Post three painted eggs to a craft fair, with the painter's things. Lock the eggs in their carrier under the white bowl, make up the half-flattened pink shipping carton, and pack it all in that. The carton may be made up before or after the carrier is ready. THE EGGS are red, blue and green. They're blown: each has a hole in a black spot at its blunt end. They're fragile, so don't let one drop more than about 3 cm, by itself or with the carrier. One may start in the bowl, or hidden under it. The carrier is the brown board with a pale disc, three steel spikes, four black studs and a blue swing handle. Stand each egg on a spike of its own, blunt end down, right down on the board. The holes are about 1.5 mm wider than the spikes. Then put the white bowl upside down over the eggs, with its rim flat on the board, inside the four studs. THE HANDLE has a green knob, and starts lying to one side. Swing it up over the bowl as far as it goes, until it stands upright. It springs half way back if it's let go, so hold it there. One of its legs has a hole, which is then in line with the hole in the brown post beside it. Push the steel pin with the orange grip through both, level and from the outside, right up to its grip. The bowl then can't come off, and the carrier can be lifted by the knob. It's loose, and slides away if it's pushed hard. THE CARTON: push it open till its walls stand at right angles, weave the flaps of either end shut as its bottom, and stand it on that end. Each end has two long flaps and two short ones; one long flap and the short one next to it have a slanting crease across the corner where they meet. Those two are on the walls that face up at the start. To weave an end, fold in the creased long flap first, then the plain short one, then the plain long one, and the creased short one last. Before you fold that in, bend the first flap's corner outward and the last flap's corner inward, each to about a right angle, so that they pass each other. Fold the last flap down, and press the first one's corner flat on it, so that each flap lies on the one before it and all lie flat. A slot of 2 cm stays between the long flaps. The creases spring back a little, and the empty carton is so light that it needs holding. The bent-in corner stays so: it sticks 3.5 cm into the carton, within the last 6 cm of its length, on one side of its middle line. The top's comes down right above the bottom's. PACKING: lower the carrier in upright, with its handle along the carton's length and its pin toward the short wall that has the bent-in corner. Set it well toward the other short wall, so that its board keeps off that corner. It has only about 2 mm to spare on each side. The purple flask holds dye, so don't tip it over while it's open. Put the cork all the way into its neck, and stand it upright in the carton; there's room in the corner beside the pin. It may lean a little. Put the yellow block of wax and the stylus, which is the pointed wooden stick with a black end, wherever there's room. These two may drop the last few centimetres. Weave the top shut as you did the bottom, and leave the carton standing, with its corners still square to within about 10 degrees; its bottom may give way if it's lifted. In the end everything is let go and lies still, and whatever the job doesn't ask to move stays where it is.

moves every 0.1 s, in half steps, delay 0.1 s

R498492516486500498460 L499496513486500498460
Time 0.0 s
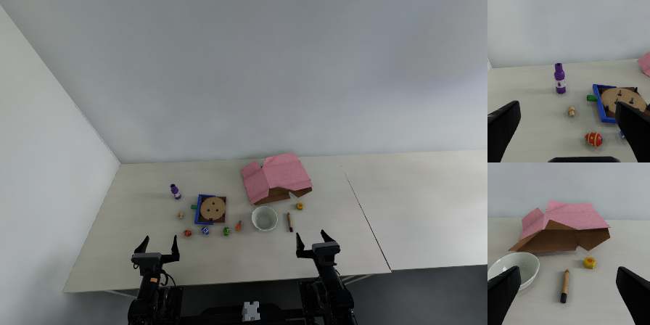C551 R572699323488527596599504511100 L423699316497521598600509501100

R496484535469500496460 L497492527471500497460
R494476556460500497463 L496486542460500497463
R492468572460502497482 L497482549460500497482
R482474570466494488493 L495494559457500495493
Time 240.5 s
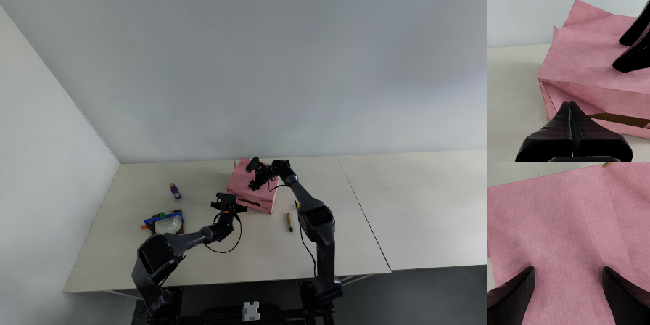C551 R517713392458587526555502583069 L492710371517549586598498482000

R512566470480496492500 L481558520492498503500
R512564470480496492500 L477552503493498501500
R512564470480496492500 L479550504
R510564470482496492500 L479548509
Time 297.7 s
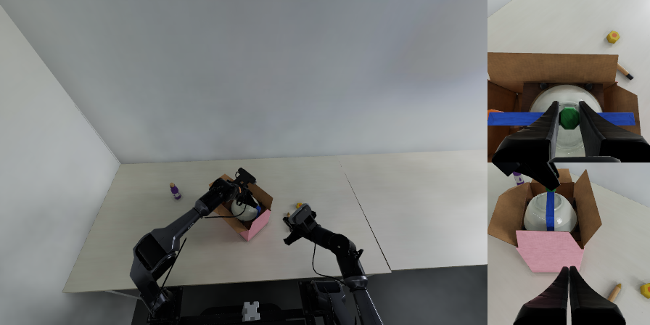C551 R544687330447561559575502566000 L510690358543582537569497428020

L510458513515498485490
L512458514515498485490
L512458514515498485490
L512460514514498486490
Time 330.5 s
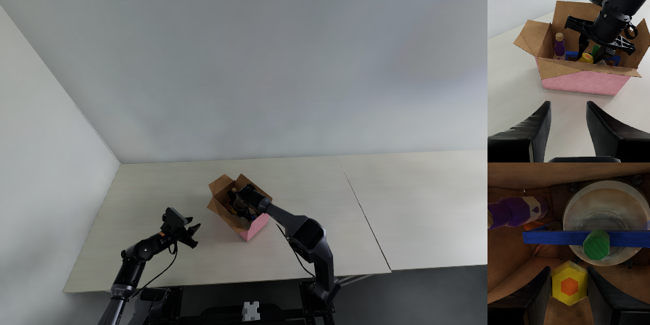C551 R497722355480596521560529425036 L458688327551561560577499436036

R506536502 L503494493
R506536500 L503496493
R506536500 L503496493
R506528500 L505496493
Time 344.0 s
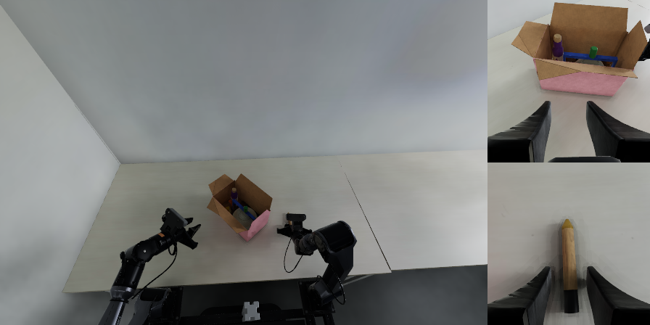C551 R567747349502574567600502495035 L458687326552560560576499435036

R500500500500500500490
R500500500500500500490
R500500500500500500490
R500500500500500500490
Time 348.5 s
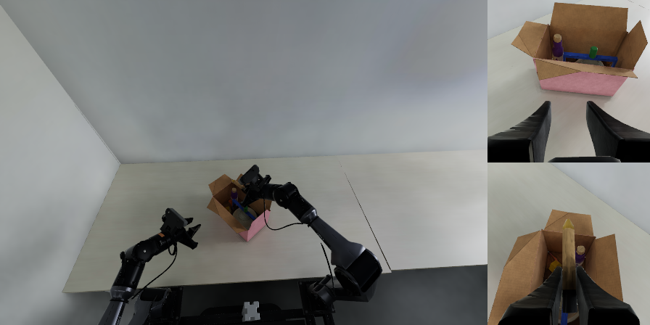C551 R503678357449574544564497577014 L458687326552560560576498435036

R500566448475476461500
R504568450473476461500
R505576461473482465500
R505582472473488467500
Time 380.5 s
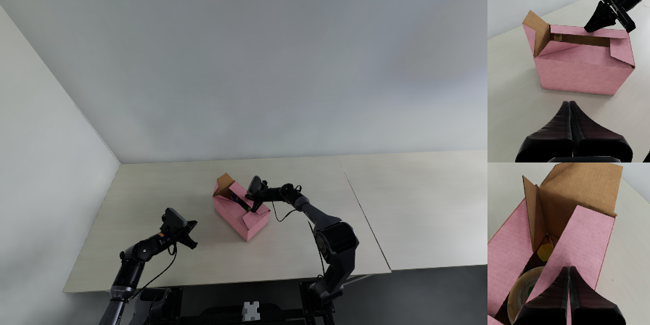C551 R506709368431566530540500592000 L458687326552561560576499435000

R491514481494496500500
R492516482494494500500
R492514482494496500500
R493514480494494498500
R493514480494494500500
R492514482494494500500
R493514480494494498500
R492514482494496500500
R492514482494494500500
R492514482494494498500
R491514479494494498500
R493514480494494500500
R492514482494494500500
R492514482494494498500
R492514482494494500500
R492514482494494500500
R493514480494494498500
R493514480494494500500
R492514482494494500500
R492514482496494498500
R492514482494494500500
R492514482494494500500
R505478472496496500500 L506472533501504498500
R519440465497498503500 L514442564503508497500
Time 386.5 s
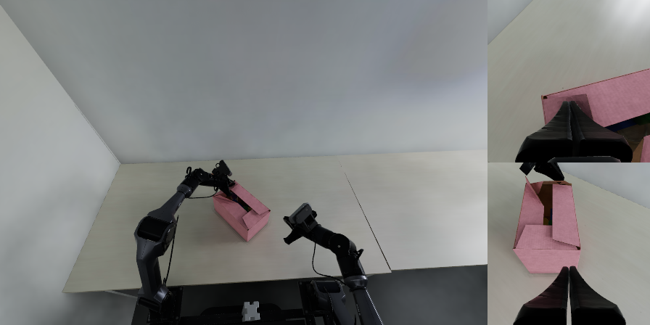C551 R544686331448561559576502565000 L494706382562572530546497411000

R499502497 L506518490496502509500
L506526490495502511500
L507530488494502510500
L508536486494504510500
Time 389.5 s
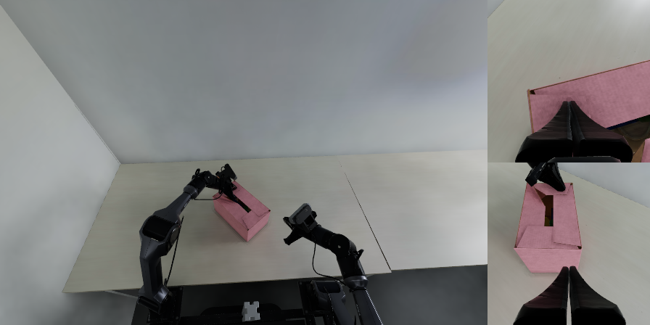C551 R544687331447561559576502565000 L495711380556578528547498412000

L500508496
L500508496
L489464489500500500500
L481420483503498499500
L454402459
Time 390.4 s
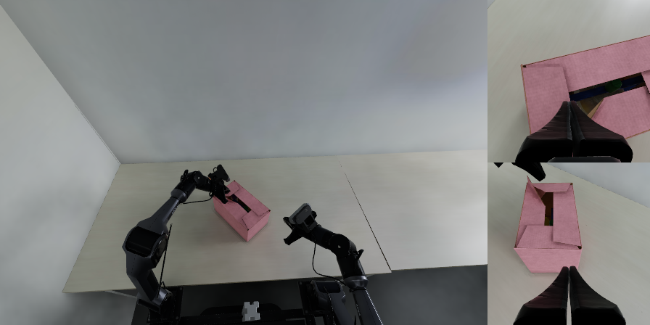C551 R544687331447561559576502565000 L484700366554581524547495412000

L449502466511490494500
L467522484514490493500
L480526501516490493500
L491500531515490495500
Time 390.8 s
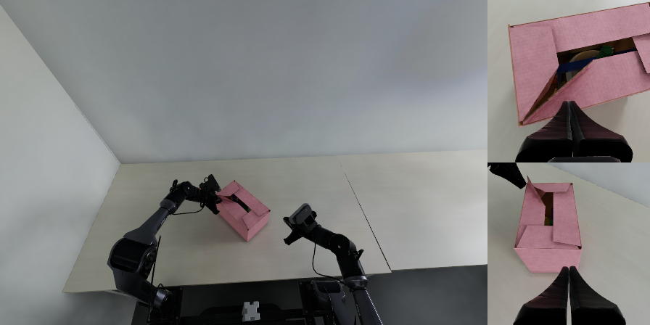C551 R544687331447561559576502565000 L478708358554581523547493412000

L502470557515490495500
L508464575513490495500
L511470578513492495500
L509486567510492496500
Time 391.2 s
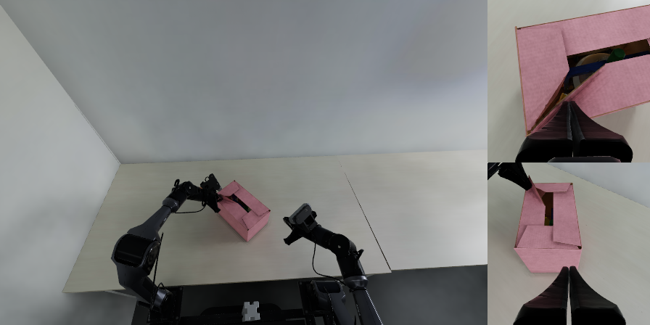C551 R544687331447561559576502565000 L479708364554580526548495412000

L507494557510494496500
L506496548510494496500
L503486540510492496500
L501492535510492496500
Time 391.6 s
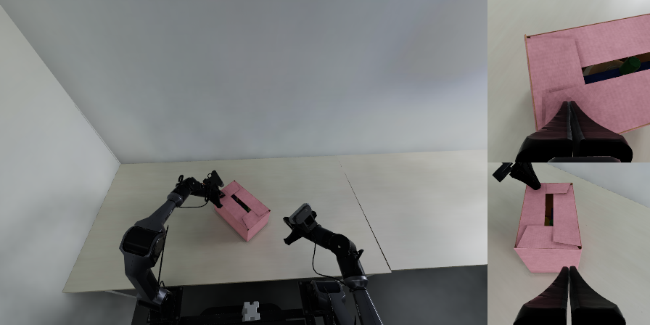C551 R544687331447561559576502565000 L481710369555580525548495412000

L498496532510492498500
L499500530510492498500
L497504529510492498500
L496508526508492497500
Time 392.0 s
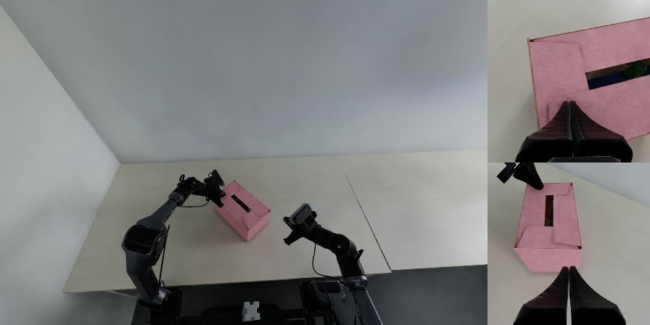C551 R544687331447561559576502565000 L482711371555579527548496412000

L495514524505494498500
L493514521504494500500
L491514518504494500500
L491512516502492501500
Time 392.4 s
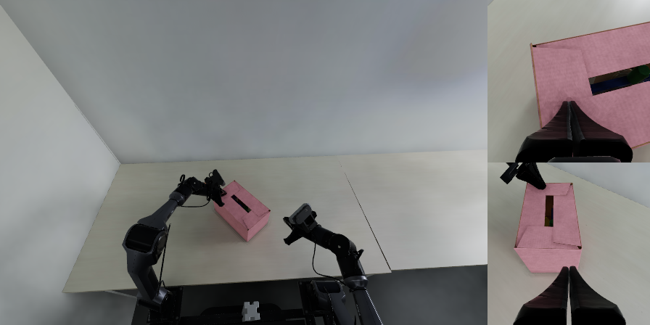C551 R544687331447561559576502565000 L483711372556578528548497412000

L489512515502492501500
L489512515502492501500
L489512515502492501500
L489512515502494501500
L489512515502494501500
L489512515502492501500
R500498500500500500530 L481484509502492501530
R500500500500500500530 L475456503502492501530
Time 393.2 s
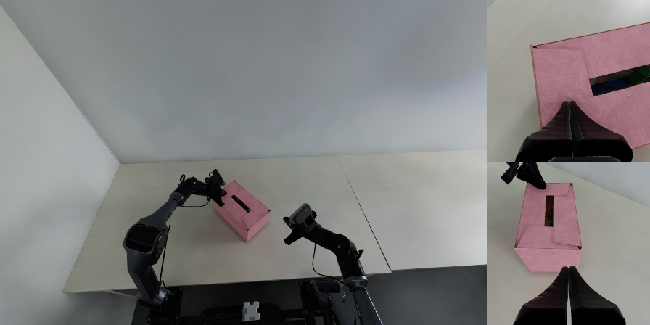C551 R544687331447561559576502565005 L483711373556578529548497412005

R500500500500500500520 L470434499503492499521
L465426475506488496500
L460422460513484490500
L459428453517480490500
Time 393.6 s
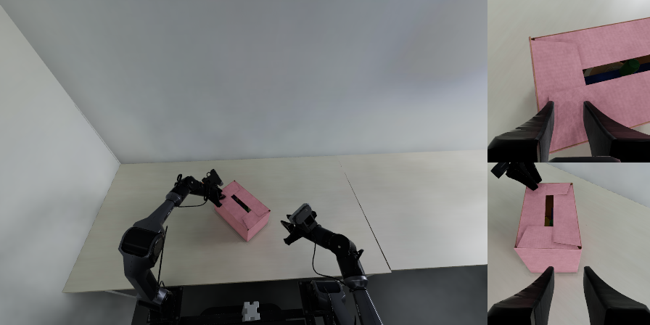C551 R544687331447561559576502565030 L479706366555579527549495413030

L459438448518478488500
L457442447521474487500
L458444450521474487500
L457444447521474487500
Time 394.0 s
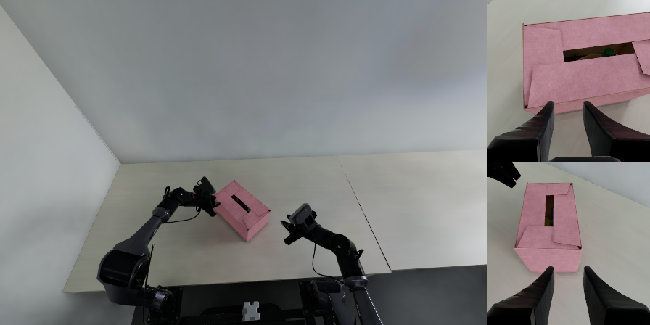C551 R544687331447561559576502565030 L474702355555577533555496417030

L457444447521474487500
L457446447519474486500
L457448447519474486500
L456448445519474486500
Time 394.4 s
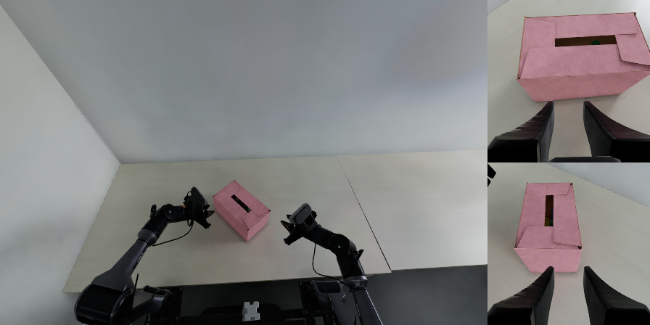C551 R544687331447561559576502565030 L468697342555572542563498422030

L459450448519474486500
L469456470516480487500
L473462476513482490500
L475466477512484492500
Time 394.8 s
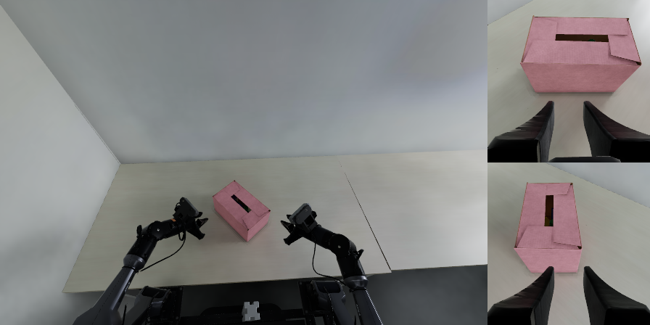C551 R544687331447561559576502565030 L463693334554567550569498427030

L476466475512484492500
L477470477512486492500
L479472483511488494500
L481472488511488494500
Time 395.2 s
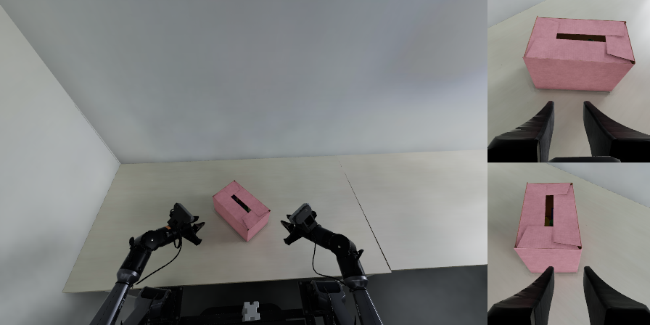C551 R544687331447561559576502565030 L461691328554565554572498430030

L484472491509488493500
L485474494509488495500
L485474494510490496500
L483476495510490496500
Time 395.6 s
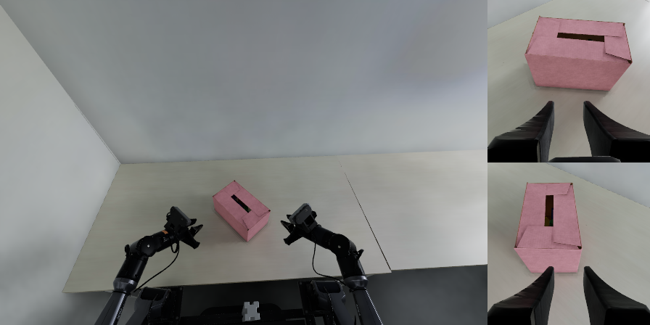C551 R544687331447561559576502565030 L460690326553564555573497432030

L486476498510492496500
L490476504510492496500
L495476507510492496500
L494476508510494496500
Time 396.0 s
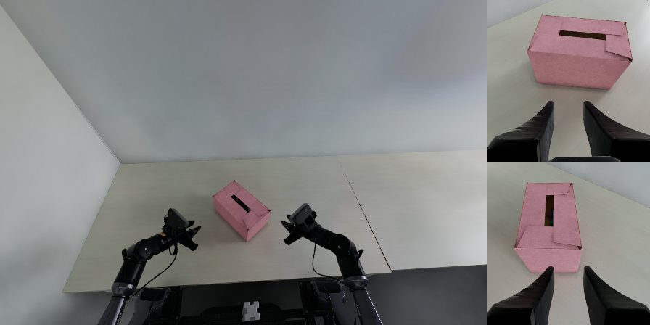C551 R544687331447561559576502565030 L459690324553564556574497433030

L494476508510494496500
L494476510510492496500
L494476508510492496500
L494476510510492496500
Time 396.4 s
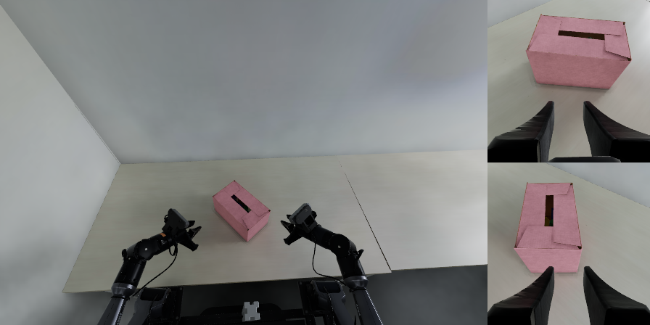C551 R544687331447561559576502565030 L459690324553564556574497433030

L494476510510492496500
L494476510512494498500
L494476510512494498500
L494476510512494496500
L494476510510492496500
L491476511510492496500
L493476512510492496500
L494476510512492496500
L494476510510492496500
L493476512510492496500
L493476512512492496500
L491474511512492496500
L493474512512492496500
L493474512512492496500
L493474512512492496500
L493474512512492496500
L493474512512492496500
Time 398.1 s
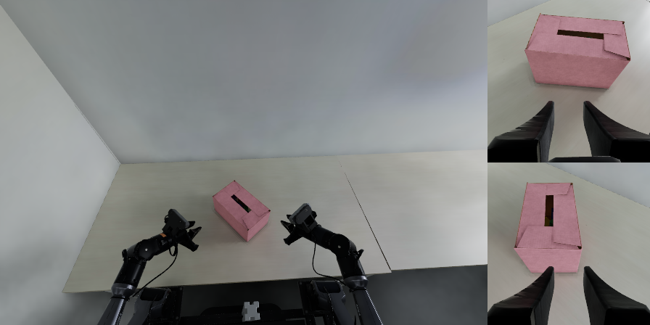C551 R544687331447561559576502565030 L459690324553564556574497433030

L493478512510494498500
L494486508505496498500
L498490506
L498490504
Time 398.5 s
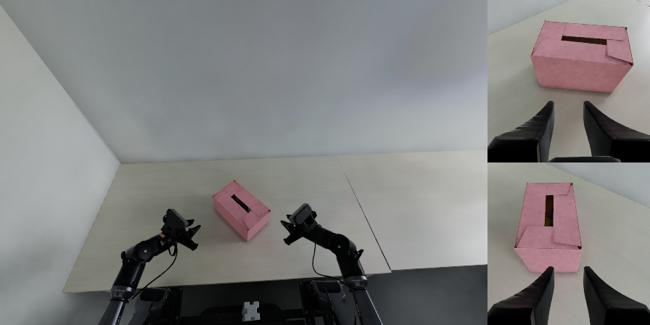C551 R544687331447561559576502565030 L458689325552562559576499435030

L498490504
L498490504
L498490504
L499492502
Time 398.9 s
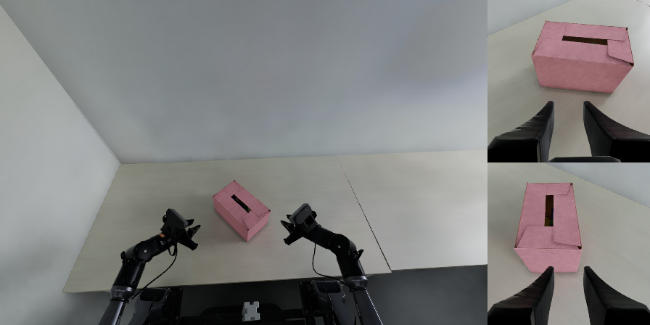C551 R544687331447561559576502565030 L458689325552562559576499435030

L499492502
L501492503
L501492503
L498492504
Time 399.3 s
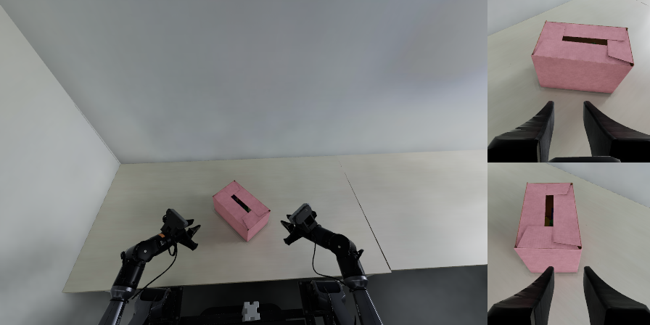C551 R544687331447561559576502565030 L458688325552562559576499435030

L498492504
L498492504
L498492504
L498492504
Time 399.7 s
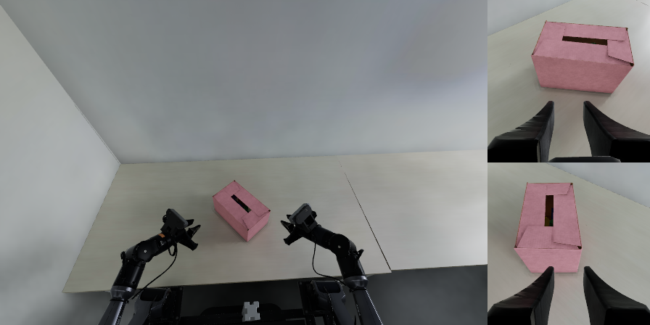C551 R544687331447561559576502565030 L458688325552562559576499435030

done
